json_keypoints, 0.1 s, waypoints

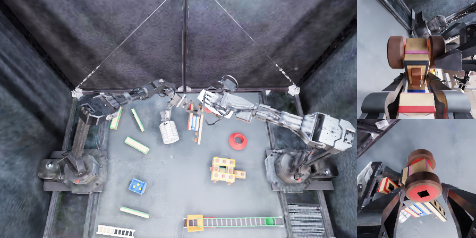R 241 -100 192, 36 14 -92, -46 -83 -31, 51. L 236 -66 150, -50 -80 -32, -55 1 84, 31. Camera -188 18 1056, 40 2 -92, 0 -100 -2
{"right": {"points": [197.1, -117.0, 302.4, 257.0, -70.8, 202.8, 224.5, -129.4, 181.0]}, "left": {"points": [296.5, 30.9, 188.0, 222.3, -65.4, 171.3, 250.3, -66.0, 128.6]}}

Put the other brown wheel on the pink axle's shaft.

{"right": {"points": [197.6, -116.4, 300.3, 247.7, -88.0, 194.0, 233.7, -113.2, 185.0]}, "left": {"points": [293.5, 28.9, 188.2, 226.9, -67.1, 159.3, 237.8, -67.6, 142.6]}}
